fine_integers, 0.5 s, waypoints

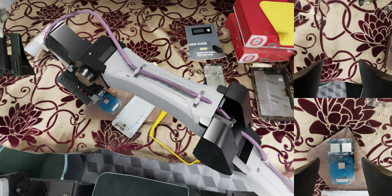R 305 193 81, 31 47 -83, 84 -55 0, 72. L 313 380 161, 56 1 -83, 1 -100 0, 61. Camera 54 -1 558, 43 5 -90, 5 -100 -3
30543,19339,8072,-24281,-13122,-7505,7235,31278,38027,16104,-30032,-219,-9137,6077

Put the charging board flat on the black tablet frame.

36564,21102,7586,-23168,-12224,-9586,7217,31267,38024,16089,-30035,-220,-9130,5964
